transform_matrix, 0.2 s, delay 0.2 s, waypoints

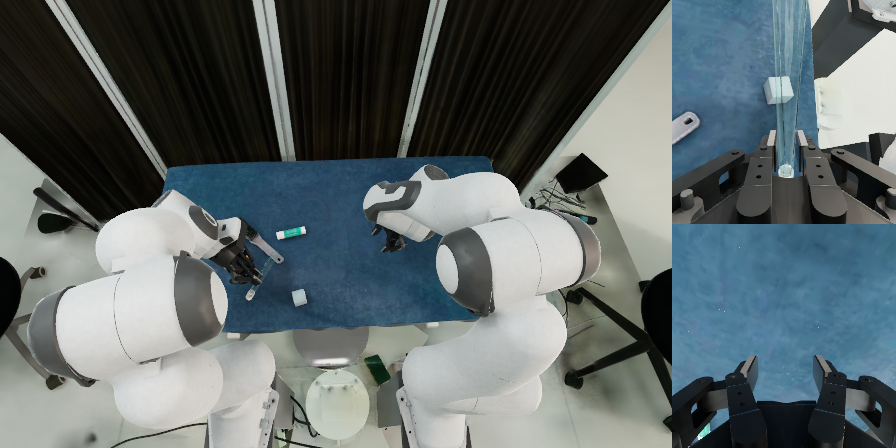R 425 -134 88, -6 30 -95, -91 -41 -7, 50. L 293 223 134, -26 -53 -80, -94 -4 33, 16. Camera -89 13 1160, 47 -1 -88, -1 -100 1
right matrix: 0.414 -0.908 -0.062 0.425 -0.859 -0.412 0.305 -0.134 -0.302 -0.073 -0.950 0.088; gripper: 0.050
left matrix: 0.206 -0.943 -0.260 0.293 -0.844 -0.037 -0.535 0.223 0.495 0.330 -0.804 0.134; gripper: 0.016

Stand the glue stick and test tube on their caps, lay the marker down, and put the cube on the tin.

right matrix: 0.323 -0.942 -0.094 0.477 -0.848 -0.332 0.413 0.005 -0.420 -0.054 -0.906 0.075
left matrix: -0.069 -0.979 -0.194 0.275 -0.534 0.200 -0.822 0.343 0.843 0.047 -0.536 0.143; gripper: 0.000
